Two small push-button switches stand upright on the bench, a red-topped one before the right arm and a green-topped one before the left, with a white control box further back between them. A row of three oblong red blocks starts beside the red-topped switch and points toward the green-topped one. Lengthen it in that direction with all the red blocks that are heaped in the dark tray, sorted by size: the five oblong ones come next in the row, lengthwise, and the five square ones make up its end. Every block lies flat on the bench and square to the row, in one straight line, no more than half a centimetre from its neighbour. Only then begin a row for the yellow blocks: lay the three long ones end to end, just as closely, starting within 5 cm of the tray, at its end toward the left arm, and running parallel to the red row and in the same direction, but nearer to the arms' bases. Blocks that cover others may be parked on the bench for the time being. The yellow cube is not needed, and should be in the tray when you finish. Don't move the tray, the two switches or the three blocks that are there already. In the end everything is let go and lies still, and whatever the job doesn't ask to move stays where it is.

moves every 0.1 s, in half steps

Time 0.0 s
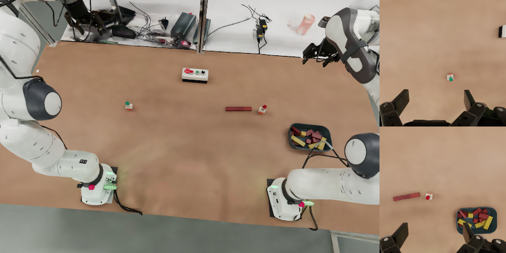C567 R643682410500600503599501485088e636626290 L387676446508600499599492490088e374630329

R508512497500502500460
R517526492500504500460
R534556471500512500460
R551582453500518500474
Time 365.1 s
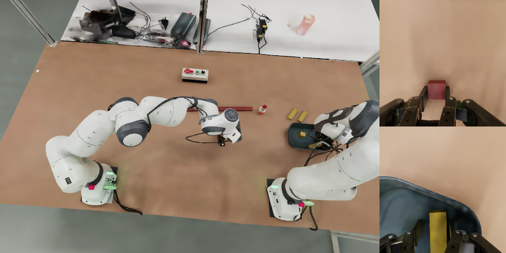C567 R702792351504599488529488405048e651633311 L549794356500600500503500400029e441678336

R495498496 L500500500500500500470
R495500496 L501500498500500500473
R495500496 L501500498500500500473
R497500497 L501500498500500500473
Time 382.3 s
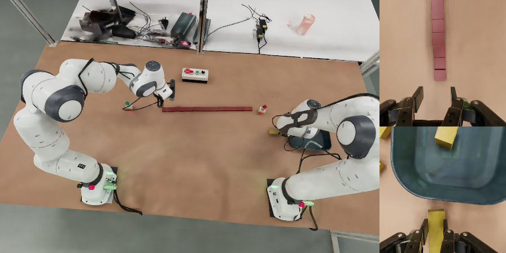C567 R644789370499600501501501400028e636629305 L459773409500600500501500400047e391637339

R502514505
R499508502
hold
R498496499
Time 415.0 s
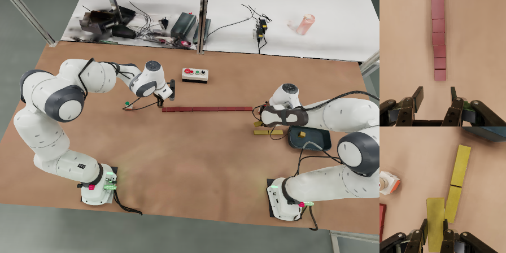C567 R608774377500600496521496402028e631627296 L459773409500600500501500400047e391637339

R356520445509538500490
R373536451509532500490
R414562471506526501490
R447584487504520500490
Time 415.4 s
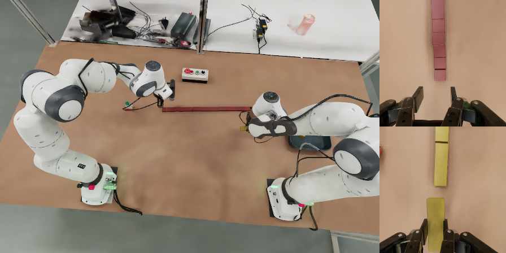C567 R589778370500600498506498400028e626628298 L459773409500600500501500400047e391637339

R478588501504514500490
R493584506503508499490
R497562507
R497542512
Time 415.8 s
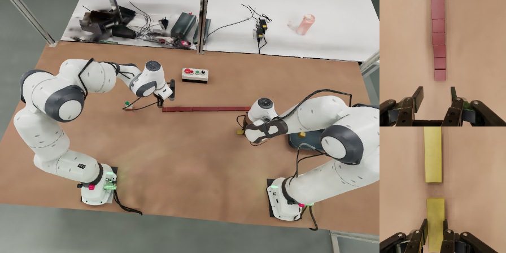C567 R588789368500600497502497400028e622631308 L459773409500600500501500400047e391637339

R500518511
R504504506507502499490
R503496503507500499490
R503496503507500499490
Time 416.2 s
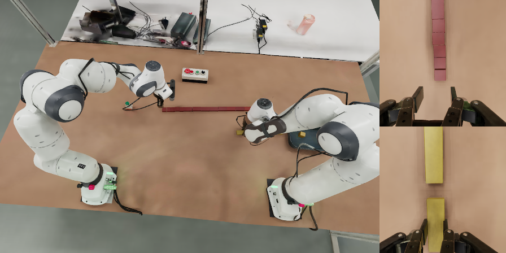C567 R588791369500600497502497400028e621632310 L459773409500600500501500400047e391637339

R502496501506500501490
R502496501506500501490
R502496501506500501490
R502496501506500501490
R503496499
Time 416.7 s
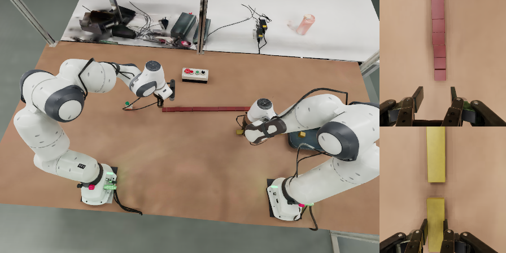C567 R587791370499600499502499400028e621632310 L459773409500600500501500400047e391637339

R506498496
R507498494
R504496495
R503494499
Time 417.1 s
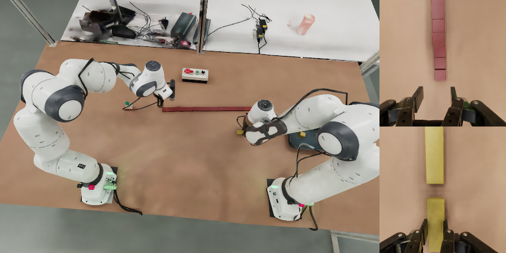C567 R588791369499600500502500400028e622632310 L459773409500600500501500400047e391637339

R500494500
R500494500
R500494500
R500494500
R500494500
R501496498
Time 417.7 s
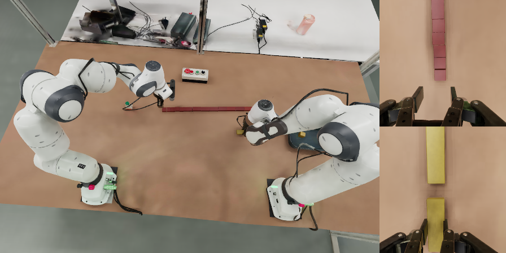C567 R588791370499600500502500400028e622632310 L459773409500600500501500400047e391637339

hold
hold
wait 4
R504502500
R509504500
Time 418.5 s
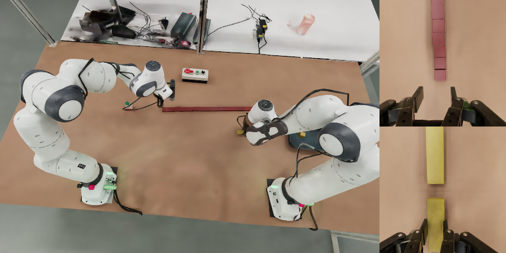C567 R588790369499600500502501400028e622632309 L459773409500600500501500400047e391637339

R515506500
R522508501
R522508501
R523508502
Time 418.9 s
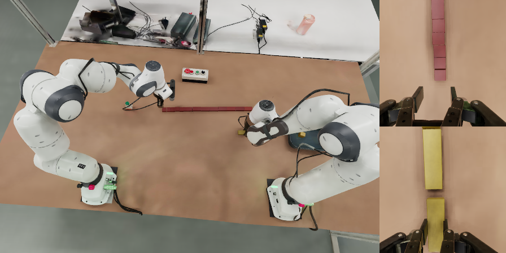C567 R590791369500600500500500400028e622632310 L459773409500600500501500400047e391637339

R518506504
R515506505
R512504507
R510504507
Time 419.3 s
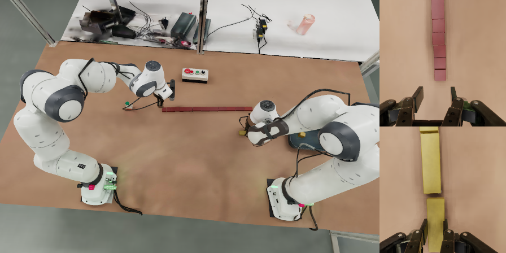C567 R592792368500600499500499400028e622632310 L459773409500600500501500400047e391637339

R509502508
R509502508
R509502508
R509502508
R508502508
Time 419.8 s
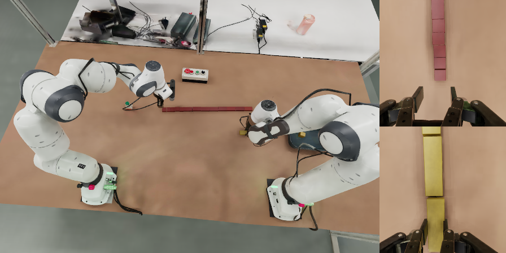C567 R593792369500600500501500400028e623632310 L459773409500600500501500400047e391637339

R503502503
hold
R495502498
R495502498
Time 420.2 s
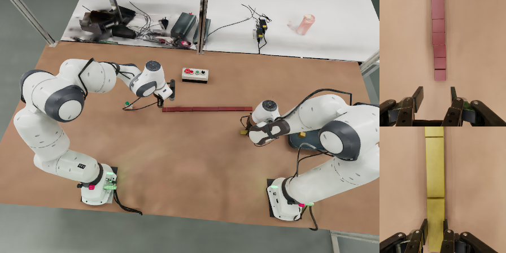C567 R594792369500600500502500400028e623632310 L459773409500600500501500400047e391637339

R496502498
hold
hold
hold
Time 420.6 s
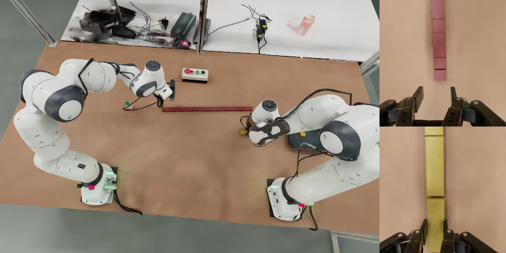C567 R594792369500600500503500400028e623632310 L459773409500600500501500400047e391637339

R497502501499502502520
R497502501499502502520
R498502499499502502520
R498502499500502500515
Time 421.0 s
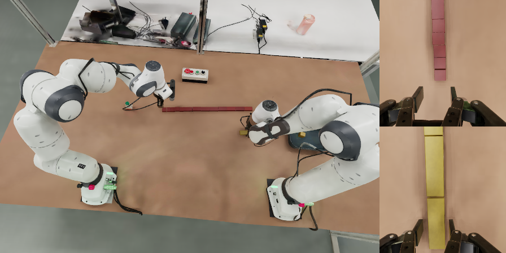C567 R593792369499600500502500400047e623632310 L459773409500600500501500400047e391637339

hold
hold
hold
hold
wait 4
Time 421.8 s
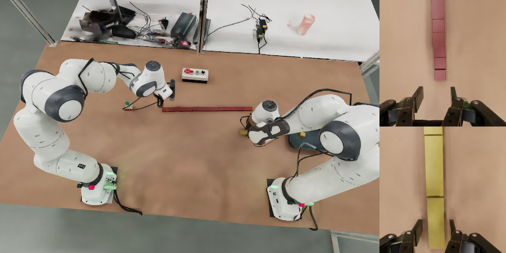C567 R593792369499600500502500400048e623632310 L459773409500600500501500400047e391637339

R503488497
R507474494
R507440494
R507406494
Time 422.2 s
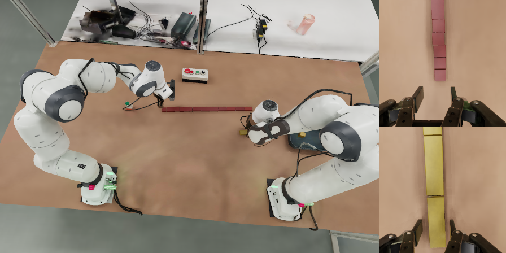C567 R593790370499600500500500400048e624631308 L459773409500600500501500400047e391637339

R506386492
R505376489
R502396490
R500424491
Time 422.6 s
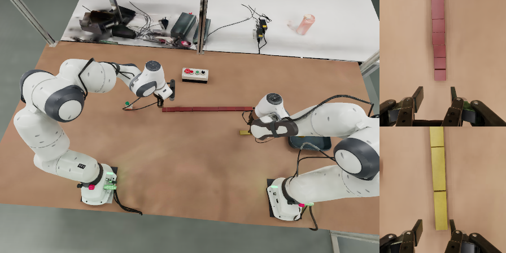C567 R593776371499600501499501400048e627627295 L459773409500600500501500400047e391637339

R502454490
R503476488496494500500
R503486488496496500500
R503488488496496500500
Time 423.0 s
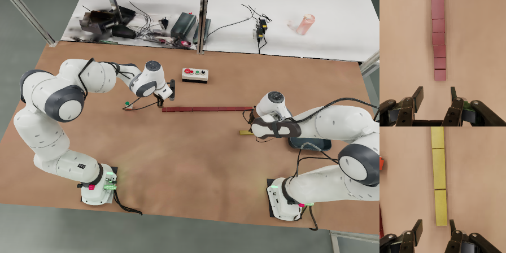C567 R593773371499600501500501400048e629627292 L459773409500600500501500400047e391637339

R504488491
R504488491
R503488493
R502486496
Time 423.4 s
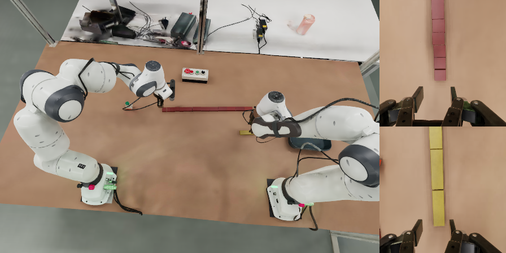C567 R593773369499600499501499400048e629626291 L459773409500600500501500400047e391637339

R503488499
R504492502
R504498502
R504502502
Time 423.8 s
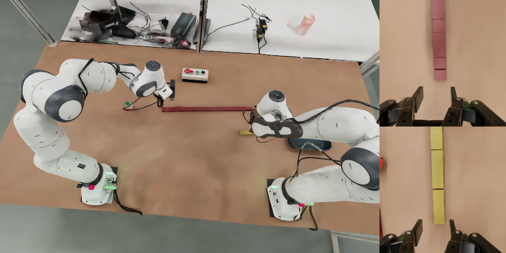C567 R593771369499600500501500400048e629626289 L459773409500600500501500400047e391637339

R503506499
R503506499
R500504500
hold
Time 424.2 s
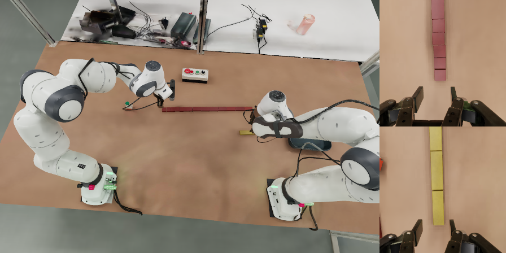C567 R594771369499600500501500400048e629626289 L459773409500600500501500400047e391637339

hold
hold
hold
hold
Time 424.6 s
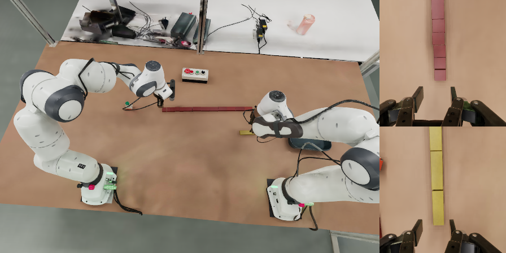C567 R593771369499600500501500400048e629626289 L459773409500600500501500400047e391637339

hold
hold
hold
hold
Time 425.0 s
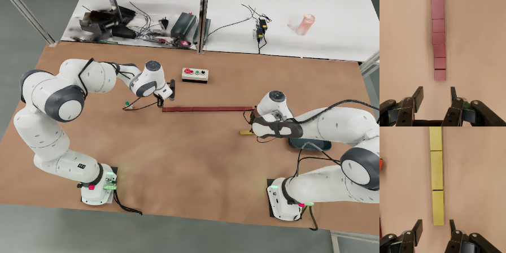C567 R593771369499600500501500400048e629626289 L459773409500600500501500400047e391637339

hold
hold
hold
hold
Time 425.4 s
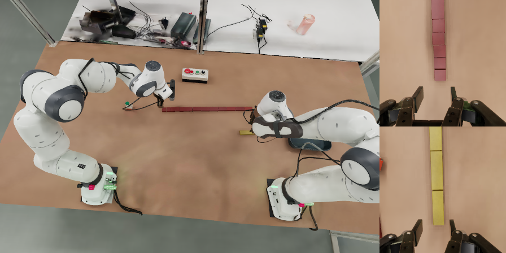C567 R593771369499600500501500400048e629626289 L459773409500600500501500400047e391637339

done
